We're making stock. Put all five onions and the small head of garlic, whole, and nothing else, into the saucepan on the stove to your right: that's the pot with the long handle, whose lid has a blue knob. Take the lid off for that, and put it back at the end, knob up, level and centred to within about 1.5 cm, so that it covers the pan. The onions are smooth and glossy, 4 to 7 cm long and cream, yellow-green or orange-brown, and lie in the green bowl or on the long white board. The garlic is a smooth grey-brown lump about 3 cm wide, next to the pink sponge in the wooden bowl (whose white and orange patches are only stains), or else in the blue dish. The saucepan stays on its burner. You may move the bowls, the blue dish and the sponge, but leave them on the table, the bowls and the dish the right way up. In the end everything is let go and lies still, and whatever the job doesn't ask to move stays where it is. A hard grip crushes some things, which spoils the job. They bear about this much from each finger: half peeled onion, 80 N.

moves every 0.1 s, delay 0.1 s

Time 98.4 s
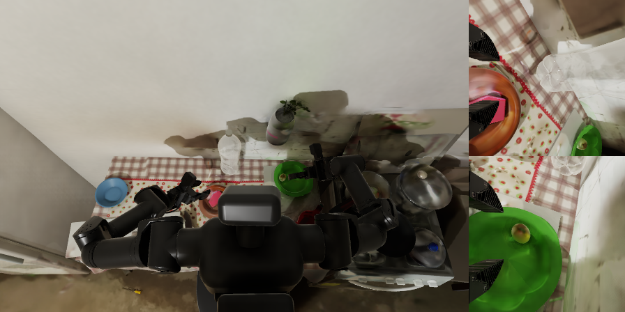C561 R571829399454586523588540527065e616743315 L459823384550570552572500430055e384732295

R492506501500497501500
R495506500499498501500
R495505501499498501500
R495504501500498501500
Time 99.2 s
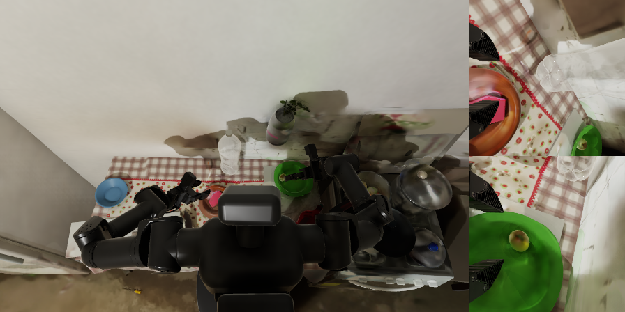C561 R567832399451585519585542531065e613744318 L459823384550570552572500430055e384732295

hold
hold
R500501503501495499500
R499502505501490497500
R499503509502487495500
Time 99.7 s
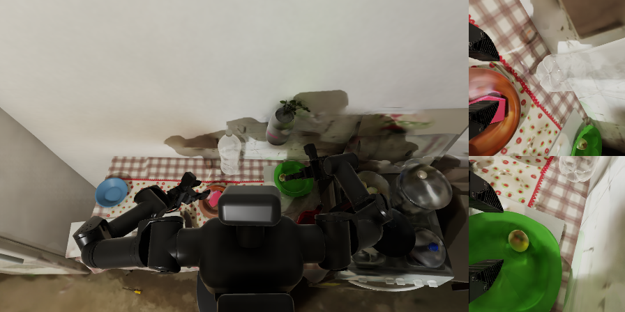C561 R567833400451586516583540537065e613743321 L459823384550570552572500430055e384732295

R497503511503485494500
R495508510503485494500
R492512511503485494500
R491518507501491496500
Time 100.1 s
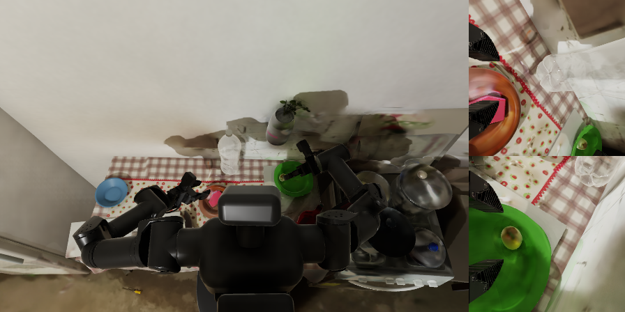C561 R565836404456589510576531556065e609741328 L459823384550570552572500430055e384732295

R490518504500497499500
R493516501
R495511501
R496509501
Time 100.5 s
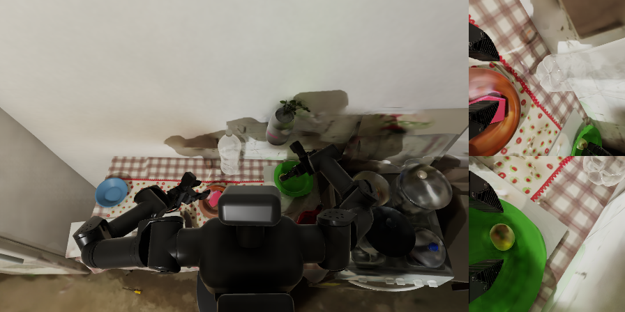C561 R562842405456589509575531558065e604742331 L459823384550570552572500430055e384732295

R497508501
R497508500
R496507500
R496507501
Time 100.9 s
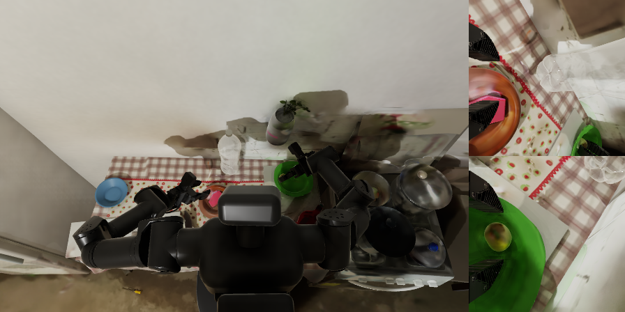C561 R560845406456589509575531558065e602744332 L459823384550570552572500430055e384732295

R497507501
R499506499
R499504498500500500460
R500504497500500499460
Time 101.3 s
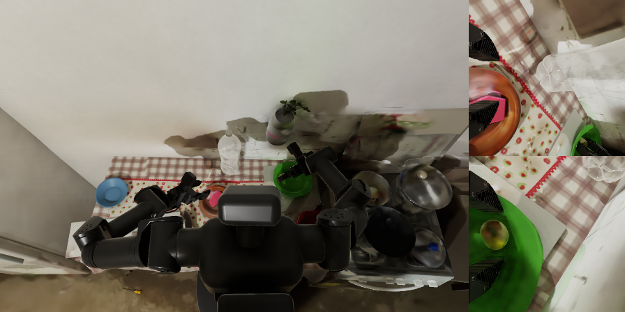C561 R560846407456589510575530559059e601744333 L459823384550570552572500430055e384732295

R500504495499500500460
R499504495499500500460
R500504495499500500464
R500503496499500500464
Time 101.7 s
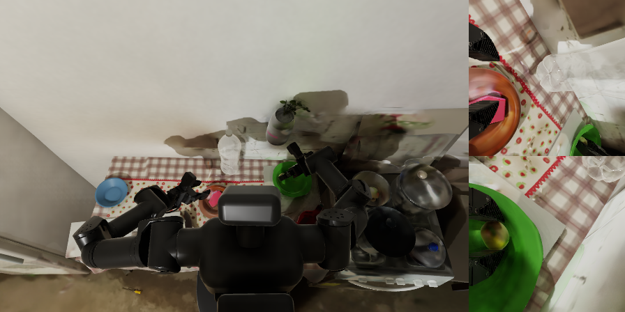C561 R559846407456589511575530559037e601744332 L459823384550570552572500430055e384732295

R500503496499500500464
R500503496
R500503496
R500503496
R500503496
R500503496
R500503496
R500503496
R500503496
R502493495
R504482495
R511472499501502499490
R516468502503505499490
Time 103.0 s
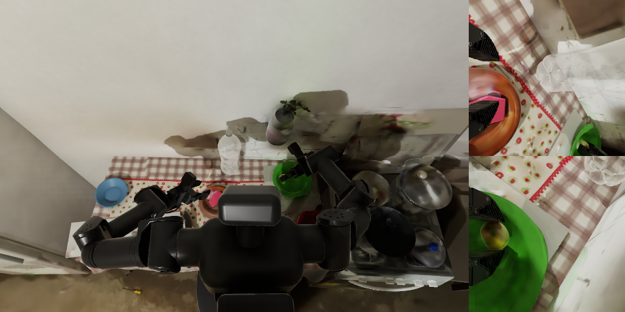C561 R561840405457590510576530557037e605743330 L459823384550570552572500430055e384732295

R523472500504509498490
R528476498504512498490
R529478497504513498490
R530479497505513497490
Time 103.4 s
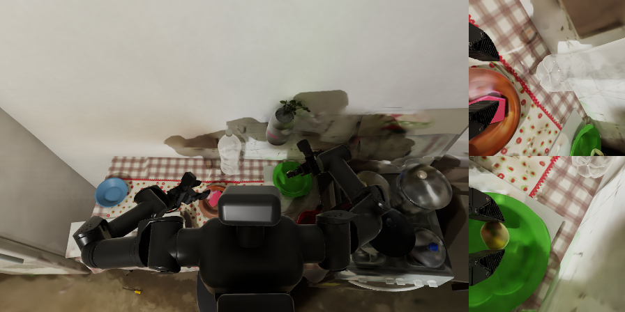C561 R571831405462590521585525546037e614740322 L459823384550570552572500430055e384732295

R530479497505513497490
R531479496505514498490
R531478497505514498490e510503471
R531479497505514497490e507504472
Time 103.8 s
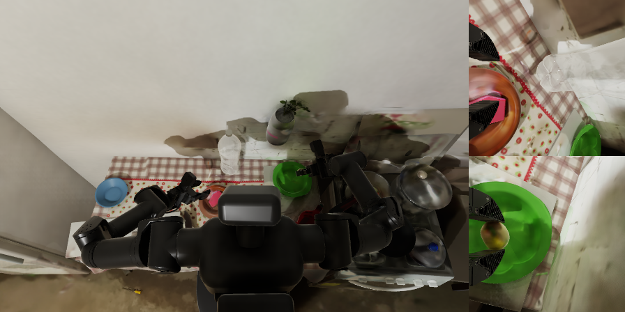C561 R584823403471590534593519530037e620740311 L459823384550570552572500430055e384732295

R529479497505514498490
R531479496505514498490
R532479497505514497490
R532479496504513497490
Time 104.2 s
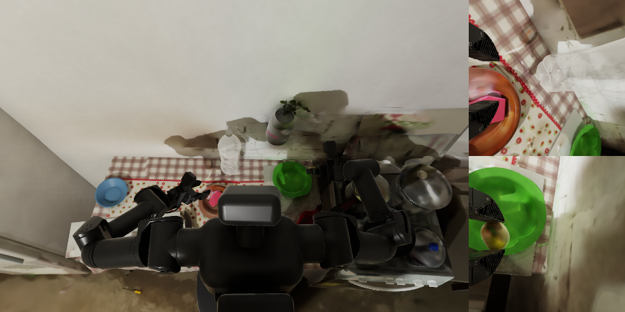C561 R595815402482588544598514512037e622741301 L459823384550570552572500430055e384732295

R531479496504513498490
R531479496504513498490
R531481495504513498490
R532481495504512497490
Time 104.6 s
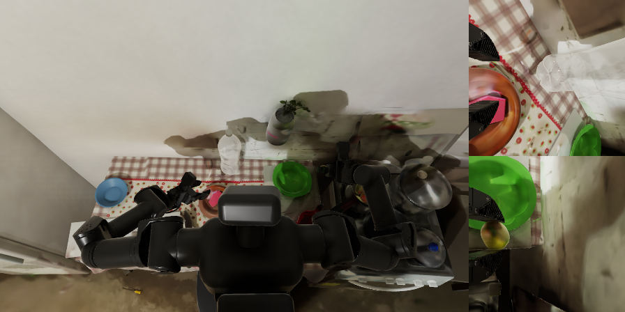C561 R607807400493586551599511494037e623741293 L459823384550570552572500430055e384732295

R532482494503512497490
R531482493502512498490e496505488
R532483492502511498490
R532484492502510499490
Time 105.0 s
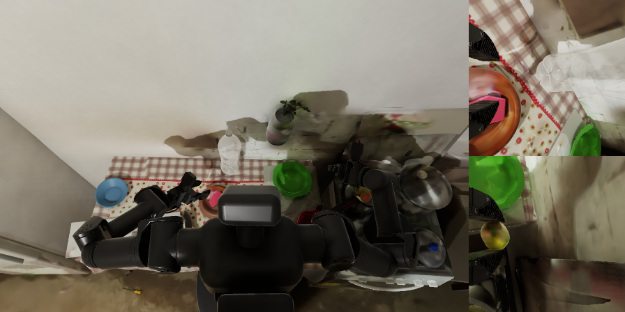C561 R620801397505585553597508478037e622742287 L459823384550570552572500430055e384732295

R533486490500509499490
R534489488499508499490
R534493486497507499490
R534496483496506499490
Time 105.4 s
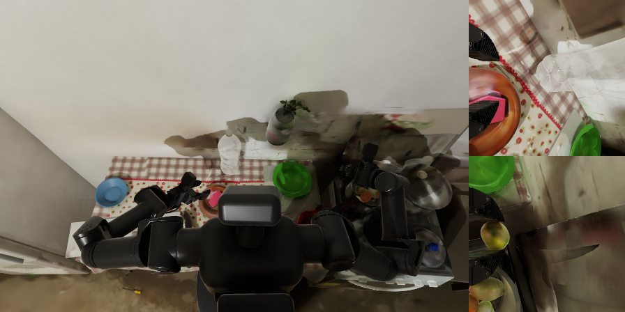C561 R632797392511586551594507467037e623741285 L459823384550570552572500430055e384732295

R533501482495506500490
R531506481494506500490
R526514481494506500490e509487497
R522519482493506501490e508488498
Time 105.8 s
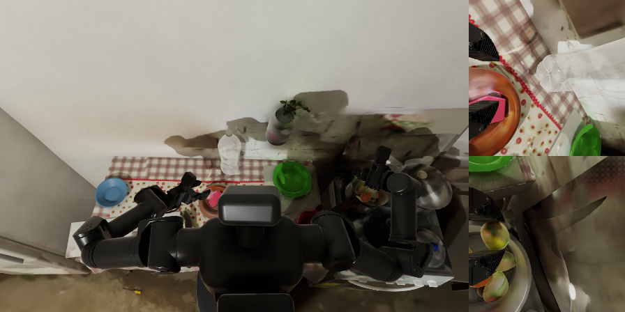C561 R644800385515589543591504459037e625738284 L459823384550570552572500430055e384732295

R515527481492505501490
R510529484493504501490
R505518491496502501490
R504514493497502501490
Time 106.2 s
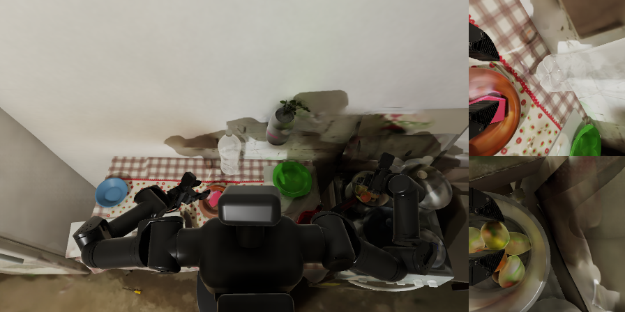C561 R648810378515593533589502454037e627736284 L459823384550570552572500430055e384732295

R504514494497502500490
R504516494497502501490
R502512496498502501490
R503509498
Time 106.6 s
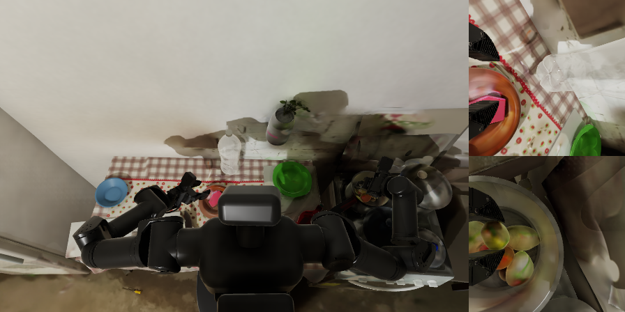C561 R650816376515595529588501452037e626737285 L459823384550570552572500430055e384732295

R502508500499501500490
R501507500
R501506501
R501506500
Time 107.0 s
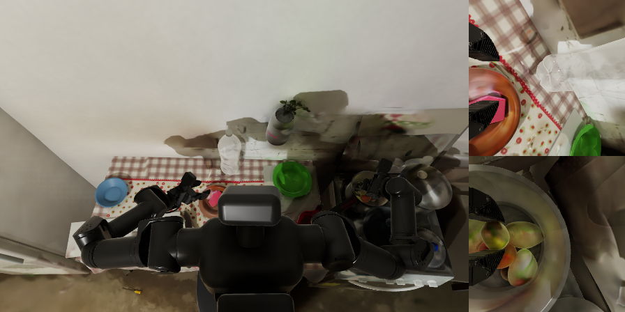C561 R650819375515595528587500451037e626737286 L459823384550570552572500430055e384732295

R501506500
R501506499499500500490
R501503500499500500514
R501501500499501500513
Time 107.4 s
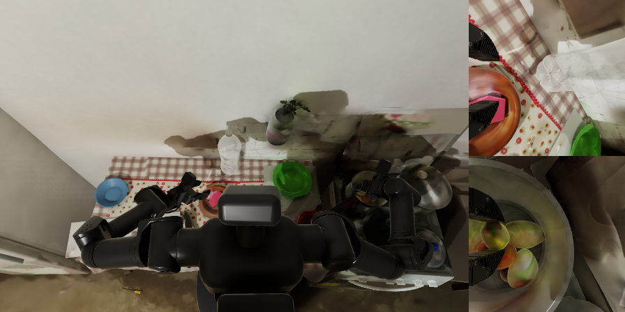C561 R650821375515595527587500451038e626738286 L459823384550570552572500430055e384732295

R501501499500501500512
R502501499500500499505
R502501499
R502501499
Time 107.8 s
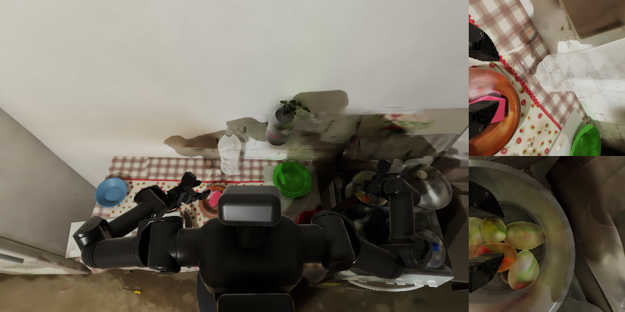C561 R650821375515595527587501451049e626738286 L459823384550570552572500430055e384732295

R502500499
R502500499
R502500499
R502500500
R502500500
R502500499
R502500499
R502500499
R502500500
R502500500
R503490499
R503479499
R508468500503501498500
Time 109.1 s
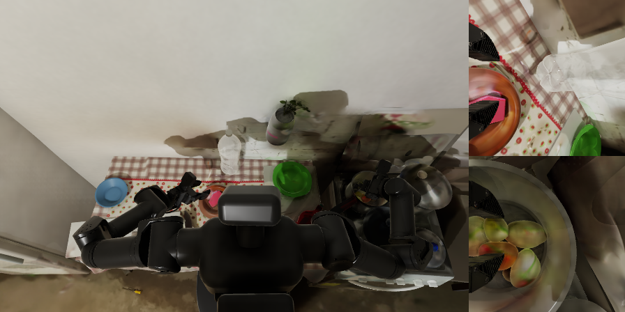C561 R650820374515595526587500451049e626737286 L459823384550570552572500430055e384732295

R513465499505501497500
R518468495506502497500
R521471493506503496500
R525475489505504496500
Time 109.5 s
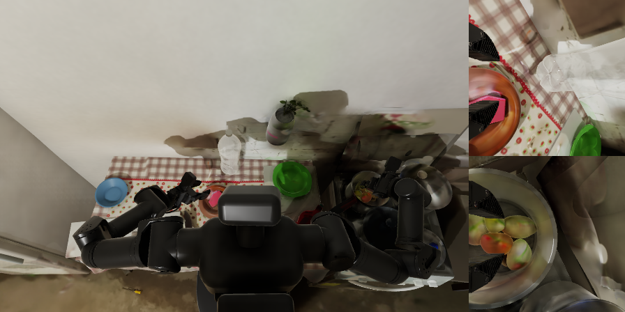C561 R656806373520592533586500448049e627735280 L459823384550570552572500430055e384732295

R527477487504505497500
R529480485504506497500e502491483
R529482485504506497500e502490483
R529484483503506497500
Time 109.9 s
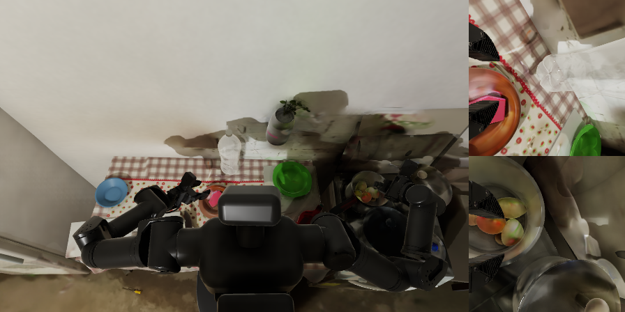C561 R667798367526590536582500442049e627733274 L459823384550570552572500430055e384732295

R530483483503506497500
R529485483502506498505
R530486482502506498505
R529487480502505498505
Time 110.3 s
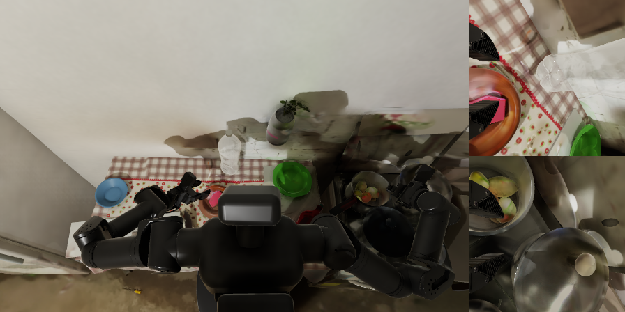C561 R677793362531588537577500436051e627731269 L459823384550570552572500430055e384732295

R528488478502505498500
R527490476502505498500
R525491475502504499500e500489484
R523494472501503499500e500487482
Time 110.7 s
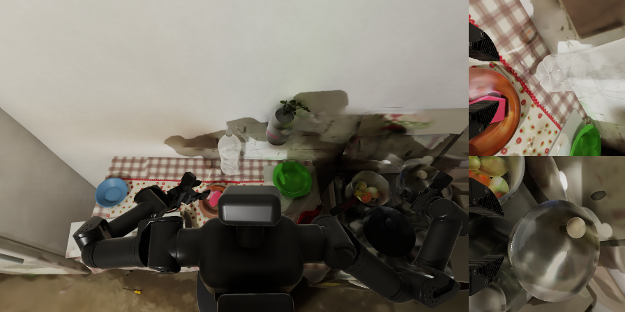C561 R689789352535586538573501431054e626729264 L459823384550570552572500430055e384732295

R524495470500503498500
R520498469501502499505
R519498468501501499505
R517501466500500499505
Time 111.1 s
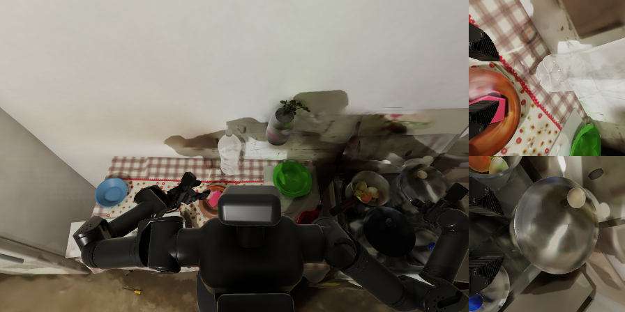C561 R697789340537585538571500430058e625725258 L459823384550570552572500430055e384732295

R515502467
R513504465500499500500
R512504465500498500500
R512506464
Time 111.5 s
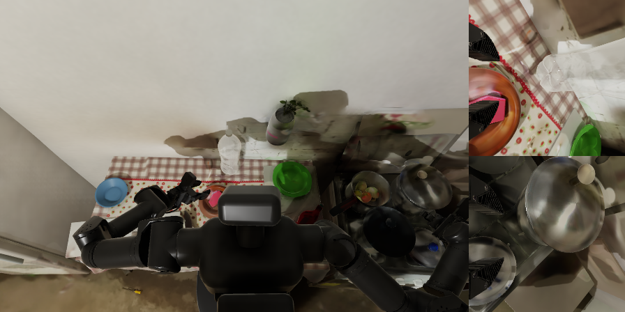C561 R701790329536585539573501431060e623722251 L459823384550570552572500430055e384732295

R511508465
R510512467499500499500
R510516469
R508521472
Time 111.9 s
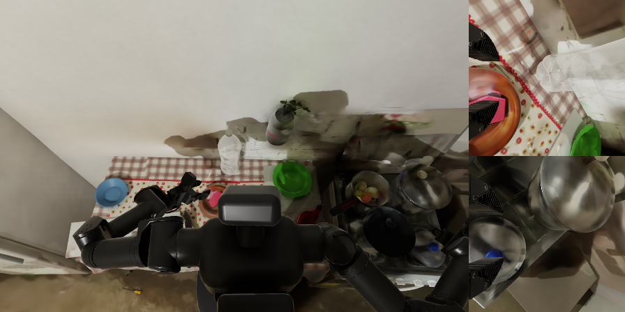C561 R706794316536585539573500432060e621719246 L459823384550570552572500430055e384732295

R507524475500501500500
R504516485
R502516491500502500500
R503516496501502499500
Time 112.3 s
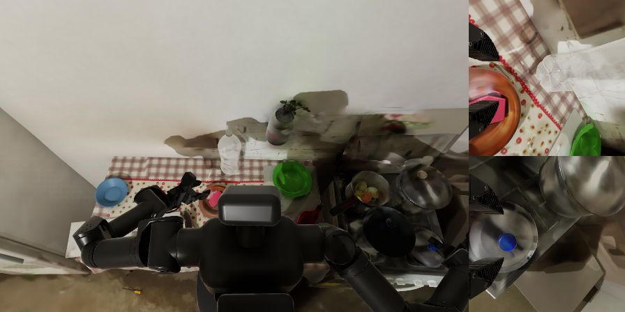C561 R709802307537585538572500431060e619720244 L459823384550570552572500430055e384732295

R502518494
R502512495501502500500
R502510498
R502509500
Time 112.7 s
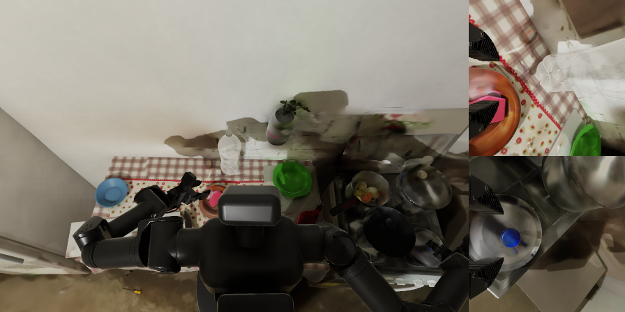C561 R709808305538584538571500429060e618722244 L459823384550570552572500430055e384732295

R501508501500501500500
R501506501
R501506502501501499500
R501507501
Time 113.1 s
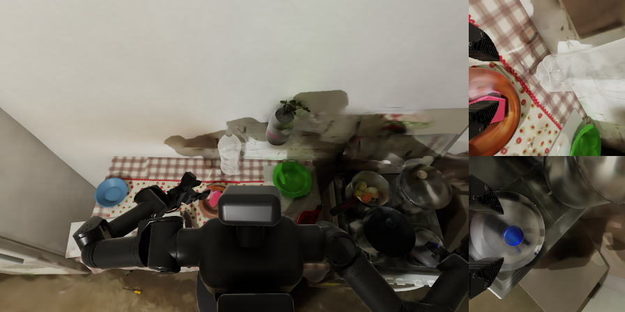C561 R710811304539584538570500428060e618724245 L459823384550570552572500430055e384732295

R501507500501501500500
R501503501
R501500502
R501499503
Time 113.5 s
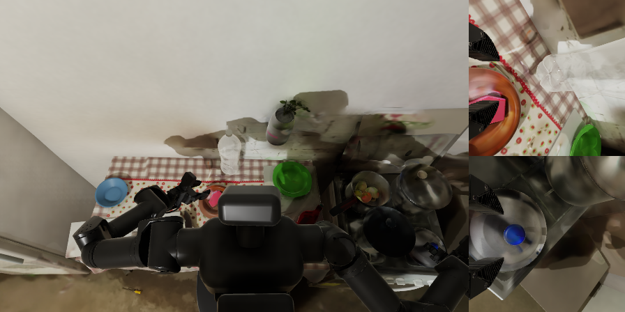C561 R710813304539584538569500428060e617725246 L459823384550570552572500430055e384732295

R501499502
R501498502
R501499502
hold
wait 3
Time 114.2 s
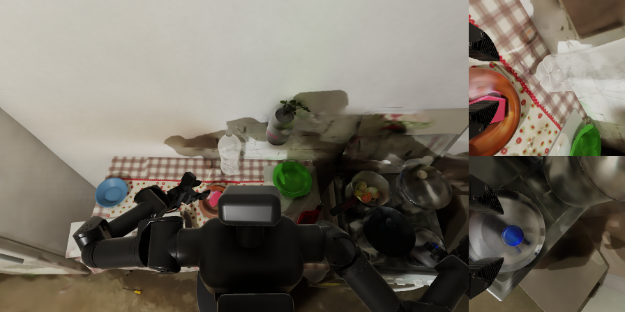C561 R710813304539584538569500428060e618726247 L459823384550570552572500430055e384732295

R504508504
R508515508
R508520511
R508519509
R506516507
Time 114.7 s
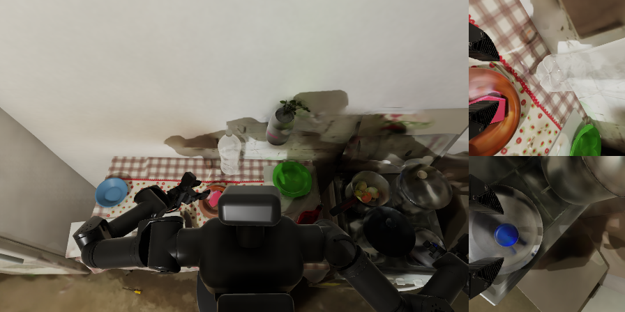C561 R713819307539584538569500428060e620728252 L459823384550570552572500430055e384732295

R504512505
R503510505
R503508504
R503507504
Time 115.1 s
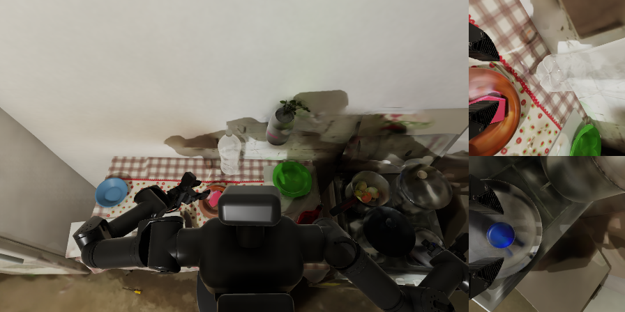C561 R715823309539584538569500428060e622730256 L459823384550570552572500430055e384732295

R503507503
R503507503
R502507503
R502505503
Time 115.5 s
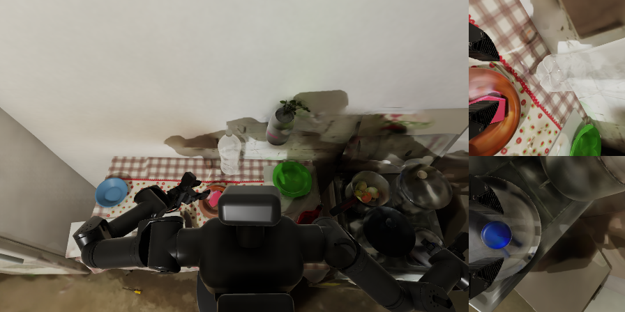C561 R716826310539584538569500428060e623731259 L459823384550570552572500430055e384732295

R501503502500500500460
R500501501500500500460
R499501500500500500460
R500500500499500500461
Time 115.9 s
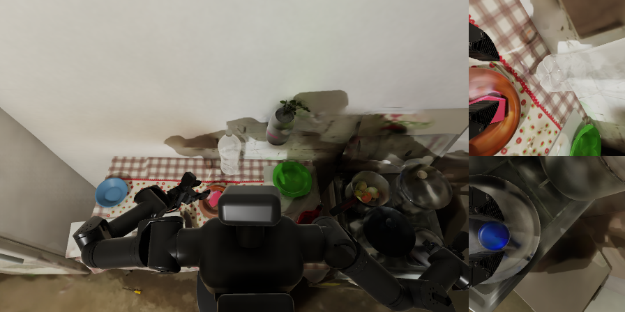C561 R717827311539584538569500428040e623731260 L459823384550570552572500430055e384732295

R500500500499500500461
R499501500500500500461
hold
hold
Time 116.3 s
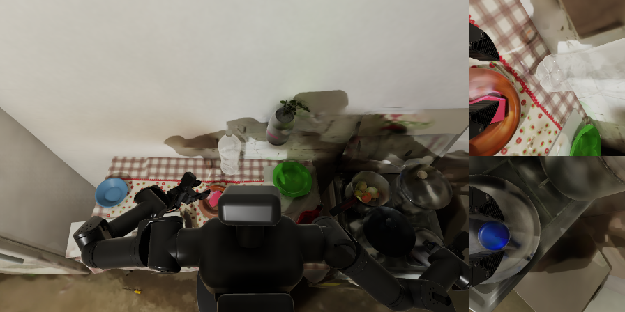C561 R717827311540584538569500428040e623731260 L459823384550570552572500430055e384732295

hold
hold
R500490499
R501479499
R504466500
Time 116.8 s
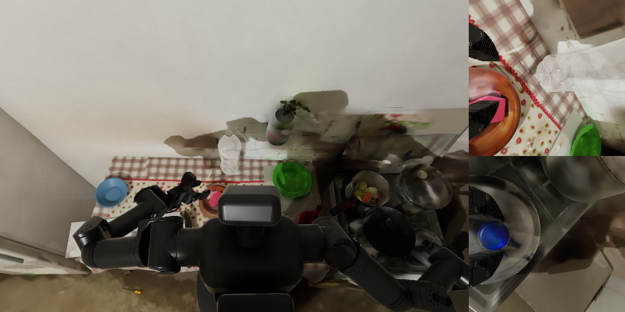C561 R716824311539584537569501428040e623729258 L459823384550570552572500430055e384732295

R504462500
R505460500
R505461500
R505461503500501499490
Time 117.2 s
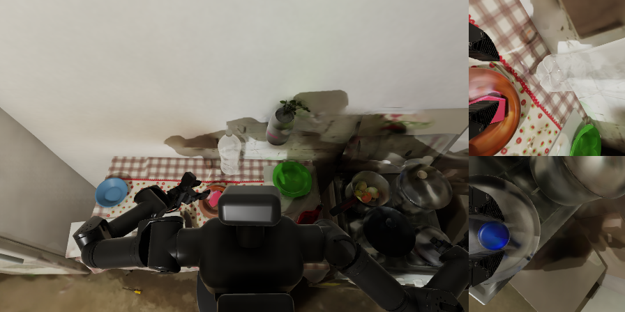C561 R716811311539584537569501428040e624724254 L459823384550570552572500430055e384732295

R505461505500502499490
R506460510501503499490
R506460512501503498490
R505461514501503498490
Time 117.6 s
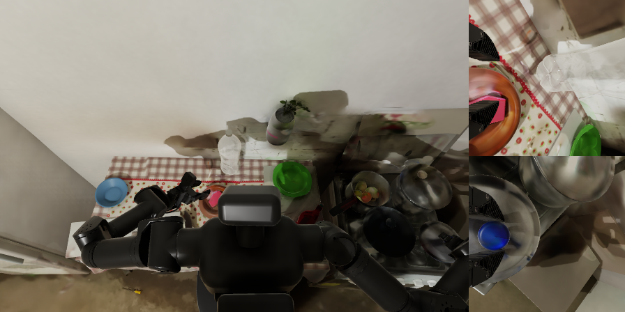C561 R717797312540584536566500425040e625720252 L459823384550570552572500430055e384732295

R504462514501503499490
R501464518501503499490
R498466522501503499490e505503511
R492470527e504506513
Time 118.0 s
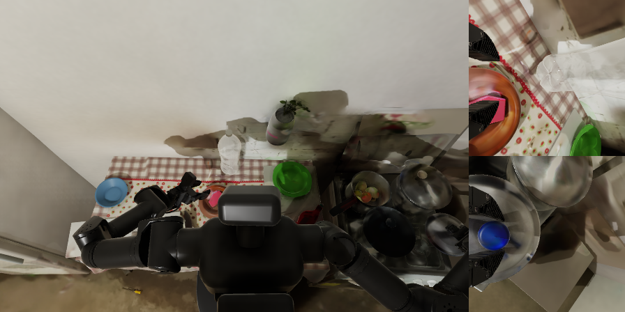C561 R717783318542585532562499421040e627718255 L459823384550570552572500430055e384732295

R489472531502501499490
R486479532
R484482533
R482487533e503502508
